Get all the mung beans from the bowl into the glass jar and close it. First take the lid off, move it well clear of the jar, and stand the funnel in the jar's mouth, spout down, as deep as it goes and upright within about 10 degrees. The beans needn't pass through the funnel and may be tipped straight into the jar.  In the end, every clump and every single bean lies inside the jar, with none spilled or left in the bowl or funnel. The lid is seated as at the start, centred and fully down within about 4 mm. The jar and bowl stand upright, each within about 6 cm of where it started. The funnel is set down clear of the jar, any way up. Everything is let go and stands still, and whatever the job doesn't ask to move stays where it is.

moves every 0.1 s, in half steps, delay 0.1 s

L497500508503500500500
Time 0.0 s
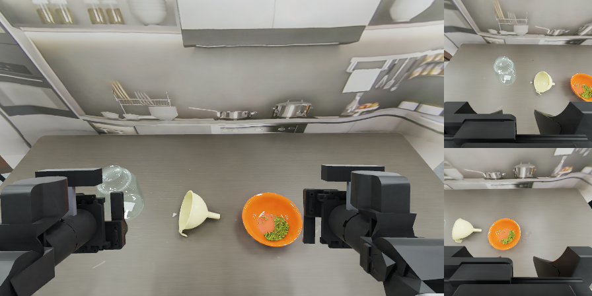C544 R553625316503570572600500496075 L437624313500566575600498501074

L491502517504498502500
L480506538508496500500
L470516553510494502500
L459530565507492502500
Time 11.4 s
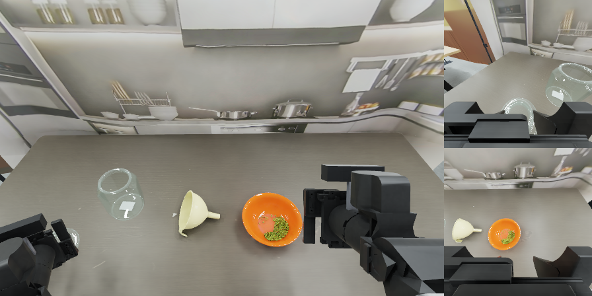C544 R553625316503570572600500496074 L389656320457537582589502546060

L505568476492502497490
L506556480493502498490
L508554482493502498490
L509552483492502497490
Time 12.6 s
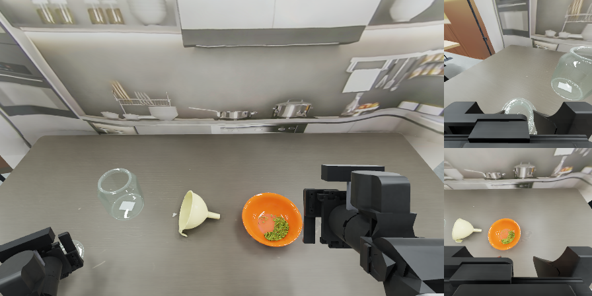C544 R553625316503570572600500496074 L389667318457539581589502546060

L509530483493502498490
L509530483493502498490
L509528483493502498490
L508524485494502497490
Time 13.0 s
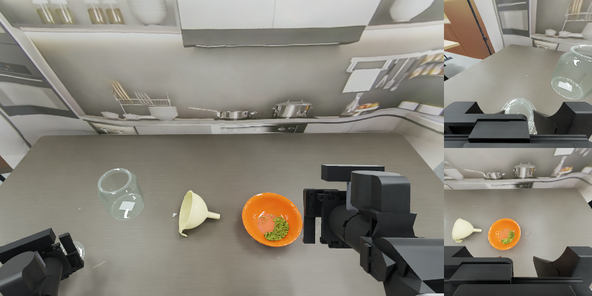C544 R553625316503570572600500496074 L389668318457540581589502546060

L504514493
L501504499
L501504499
L500504497
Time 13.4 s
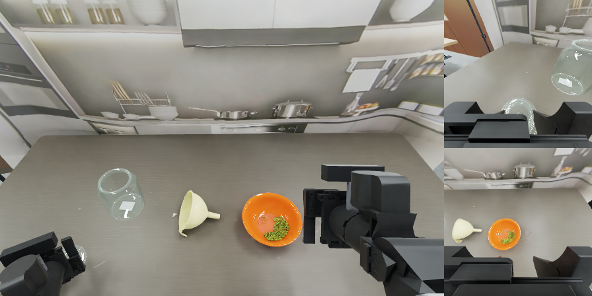C544 R553625316503570572600500496074 L389670316458541580589502546060

L500504497
L500504497
L501504499
L500504497
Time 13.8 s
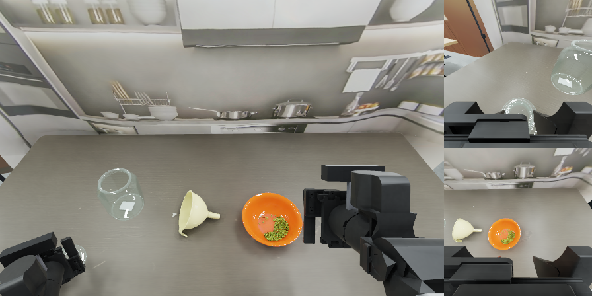C544 R553625316503570572600500496074 L389670316458541581589502545060

L500504497
hold
L501504499
L501504499499500501516
L501504499499500501516
L501504499499500501515
hold
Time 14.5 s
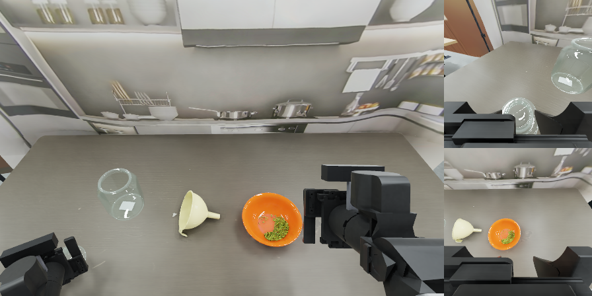C544 R553625316503570572600500496074 L390671316458542580589503545075

L499494501
L500494503
L500488503
L500482500504500502500
L502462496508500503500
L506444492513500505500
L516426482515502505500
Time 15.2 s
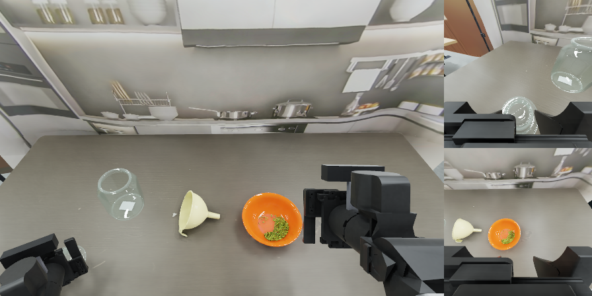C544 R553625316503570572600500496074 L390671316458542580589503545075

L526422475514502503500
L549432479512508495470
L564440490512514486470
L580454513512522478485
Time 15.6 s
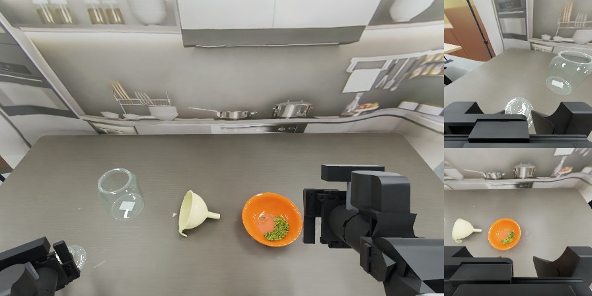C544 R553625316503570572600500496074 L394659311458538583590502544049

L591464530512526469506
L577474532509524472500
L576462541512524472500
L579446552515524469500
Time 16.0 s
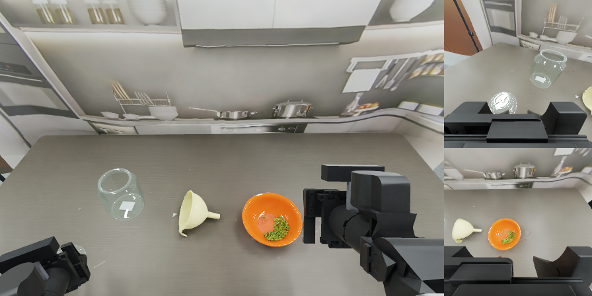C544 R553625316503570572600500496074 L406660311473543586593490535043

L570440552517522474500
L575440554514522471500
L580448551510524466500
L573454546508522471500
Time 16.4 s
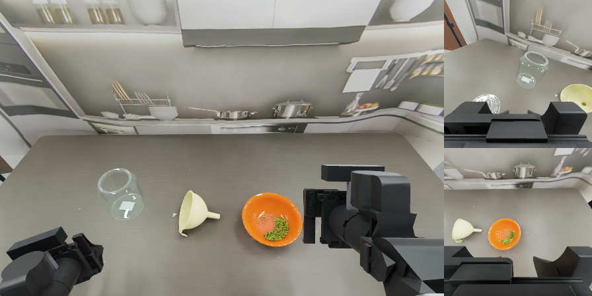C544 R553625316503570572600500496074 L415657316485543589594479526043

L576454547505522468500
L582456547504524466500
L573456544504522469500
L579456544503522468500
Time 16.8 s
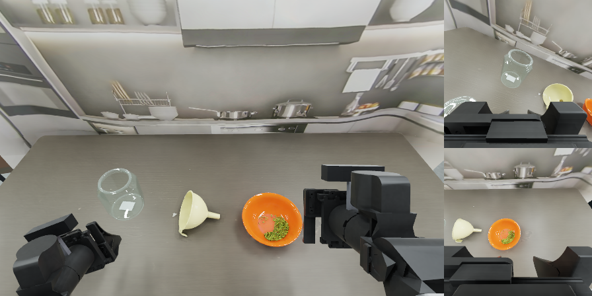C544 R553625316503570572600500496074 L427654322503545589592464514043

L585456544500524465500
L576456541501520469500
L579454541500520467500
L585454541496522466500
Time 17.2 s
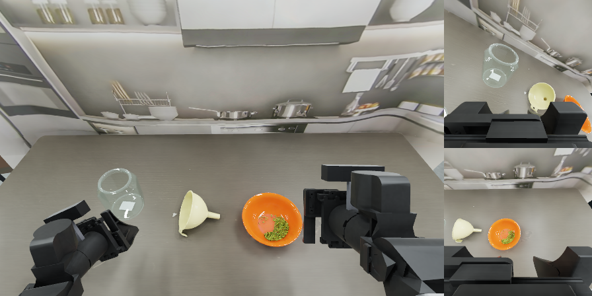C544 R553625316503570572600500496074 L438652327519546587587452506043

L576458538497520470500
L578456537495520469500
L574456535494520470500
L574456535494520470500
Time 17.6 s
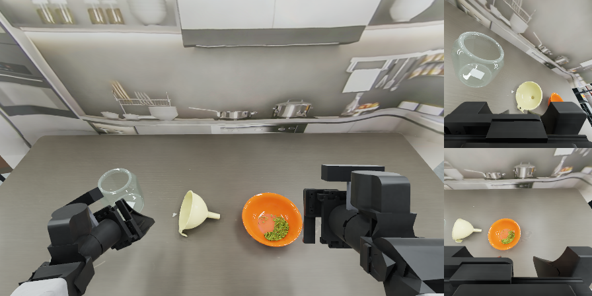C544 R553625316503570572600500496074 L449650332533547582581441501043

L554460526498514477500
L547464521498512480500
L545466521496512481500
L545466521498512483500
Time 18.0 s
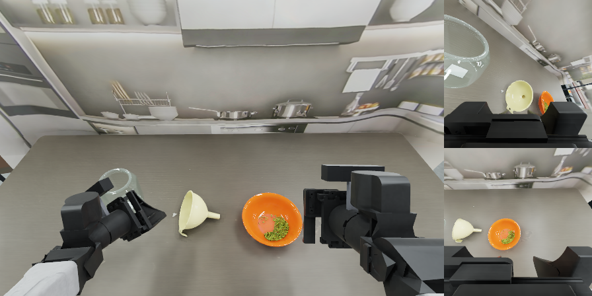C544 R553625316503570572600500496074 L456649335543546578574433499043

L540466520499512484500
L536466518498510486500
L532468517499508487500
L532468517500508489500
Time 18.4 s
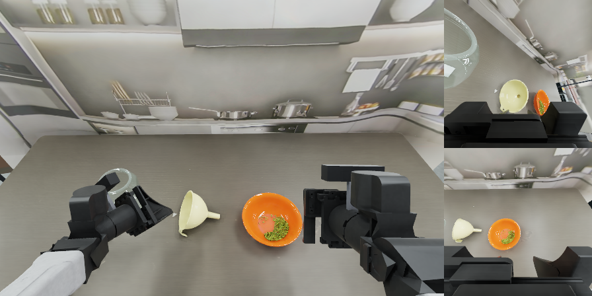C544 R553625316503570572600500496074 L460648336548546575571429498043

L532468517500508489500
L530468518499508487500
L525470515499506490500
L519472512500504492500
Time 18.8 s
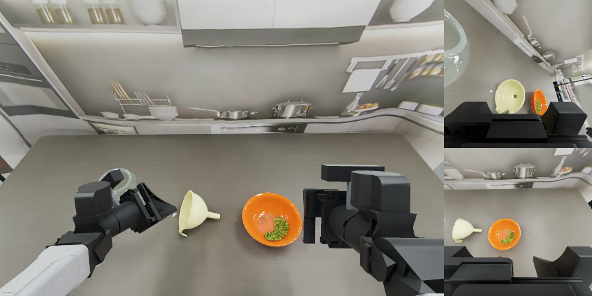C544 R553625316503570572600500496074 L463647337551545573568427497043

L517472509503504494500
L515472510503504494500
L515474510503504494500
L514472512503504494500
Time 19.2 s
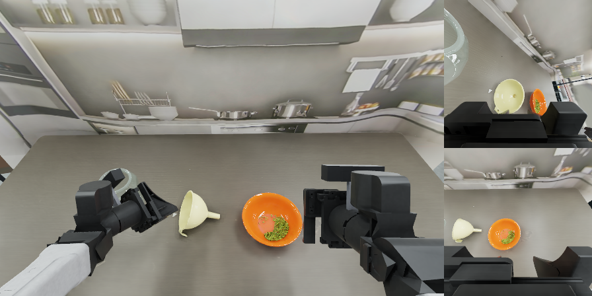C544 R553625316503570572600500496074 L464647338552545572567426498043

L511478509
L507488504
hold
hold
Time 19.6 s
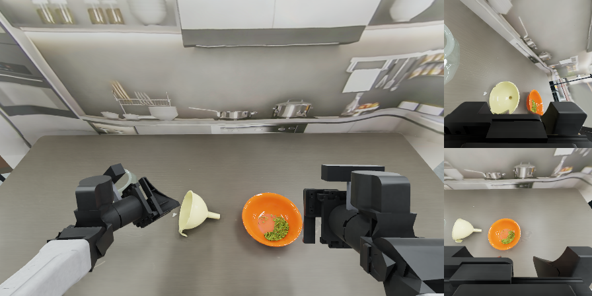C544 R553625316503570572600500496074 L465644339554543572566425495043

hold
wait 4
L503502503
L508506506
L519516515
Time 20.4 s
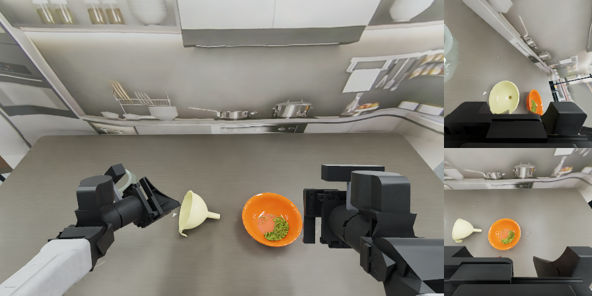C544 R553625316503570572600500496074 L466644339555543572565425496043

L530524524
L536532532
L533532535
L520524530500494503500
